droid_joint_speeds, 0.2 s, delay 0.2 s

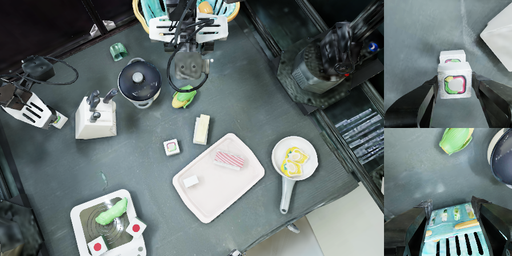R joints -27 0 13 0 76 -88, 160 -155 173, 0 0 -100, 47 88 0, 44. L joints 46 3 32 -3 46 19, 241 231 63, 7 -12 -99, -88 -47 0, 37. Camera -112 -10 700, 21 -11 -97, -49 -87 0

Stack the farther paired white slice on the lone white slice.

[0.00, 0.00, 0.00, 0.00, 0.00, 0.00, 0.27, 0.00, 0.07, 0.05, -0.01, -0.11, 0.01, 1.00]
